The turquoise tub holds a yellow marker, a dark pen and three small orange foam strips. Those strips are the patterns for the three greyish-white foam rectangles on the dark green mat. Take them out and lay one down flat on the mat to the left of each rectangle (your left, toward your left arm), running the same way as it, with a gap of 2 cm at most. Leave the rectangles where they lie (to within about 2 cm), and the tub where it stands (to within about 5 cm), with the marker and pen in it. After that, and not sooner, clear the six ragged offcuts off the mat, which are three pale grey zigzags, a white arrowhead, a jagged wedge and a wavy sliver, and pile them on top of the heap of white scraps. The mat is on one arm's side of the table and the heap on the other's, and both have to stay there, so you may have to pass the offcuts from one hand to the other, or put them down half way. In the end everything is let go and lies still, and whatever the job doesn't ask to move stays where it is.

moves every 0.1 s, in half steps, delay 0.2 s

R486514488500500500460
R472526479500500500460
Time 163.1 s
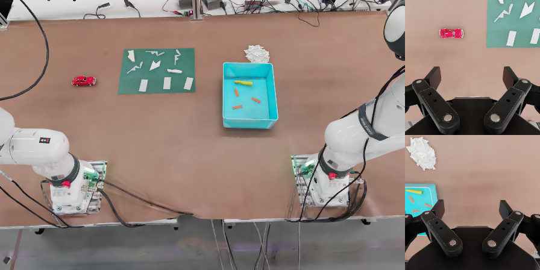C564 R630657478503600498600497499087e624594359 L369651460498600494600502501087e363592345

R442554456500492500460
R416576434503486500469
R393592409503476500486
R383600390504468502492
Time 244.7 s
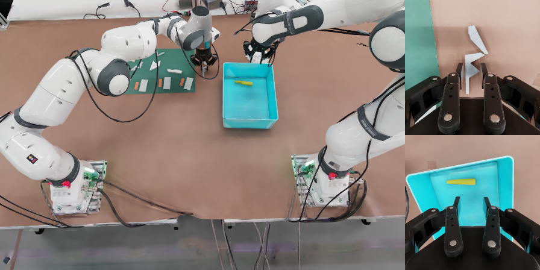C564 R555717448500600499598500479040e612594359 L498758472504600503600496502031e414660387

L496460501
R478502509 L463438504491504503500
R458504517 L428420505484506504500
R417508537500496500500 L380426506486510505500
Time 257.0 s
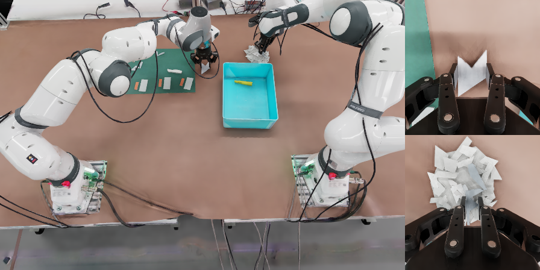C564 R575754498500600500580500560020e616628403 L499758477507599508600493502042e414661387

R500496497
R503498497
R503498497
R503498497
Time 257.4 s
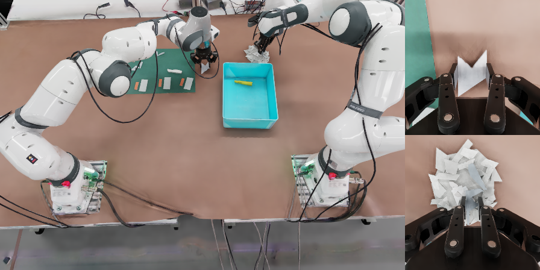C564 R574754498500600500580500560020e616628403 L499758477507599508600493502042e414661387

R502498496
R502498496
R502498496
R502498496
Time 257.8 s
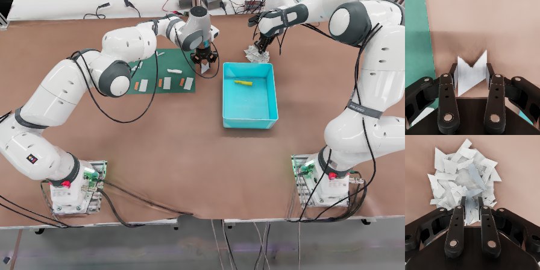C564 R575754498500600500580500559020e616628403 L499758477507599508600492503042e414661387

R502498496
R502498496499500499514 L500498497499500501516
R502496496499500499514 L500498497499500501516
R502496496499500499514 L500498497499500501516
R502496496499500499507 L501498499500500500513
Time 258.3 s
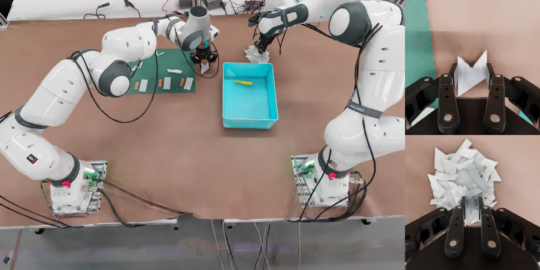C564 R575754498500600500581500559024e616628403 L499758477507599508600492503043e414661387

R495476494 L501484499500496500500
R488454493499502499500 L499470499500492500500
R441438481500510500500 L472454493490466501500
R398428470499518501500 L444440487480442502500
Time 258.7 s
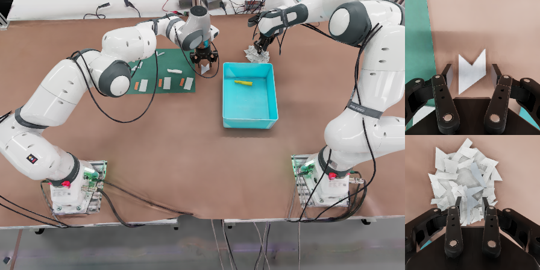C564 R574753498500600500581500559034e615627402 L499758477507599507600492503057e413661387

R349440456499528501500 L400442484479416504500
R319454445497534503500 L366450483480400505500
R307474443498538504500 L347466477487388507500
R308490447497542506500 L340478467493382510500
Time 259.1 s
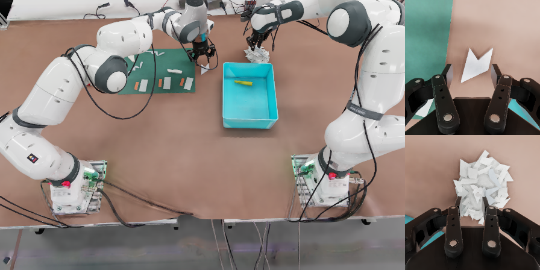C564 R561744494502600501586498551034e610624399 L494751477508600501595492530057e411655388

R315500452497544506500 L351486461497382511500
R316510459496546507500 L364492457500382511500
R320520466494544508500 L388494460500392508500
R324528470494544508500 L405496466500400508500
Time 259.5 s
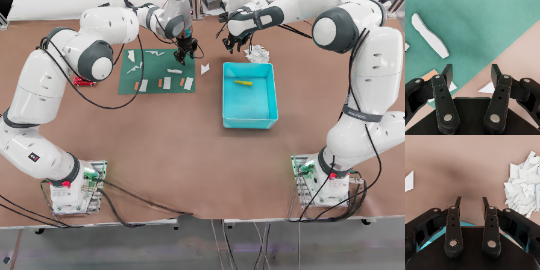C564 R533740484503600502595496532034e597625396 L474748476504600499564498577057e405639387

R347536477494540508500 L429496474501428507500
R366540483494536508500 L445496480504450504500
R405542493494524508500 L465496486506470503500
R435544501491516508500 L476496489504482502500
